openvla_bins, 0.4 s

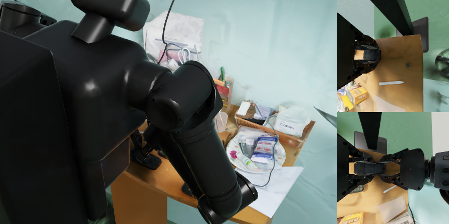R -81 142 1381, -38 53 76, 52 -56 65, 37. L -117 133 1403, 37 83 41, 54 -55 64, 49. Camera 1035, 0 -76 -65

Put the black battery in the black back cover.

136 119 114 126 122 130 59 128 128 128 128 128 128 88
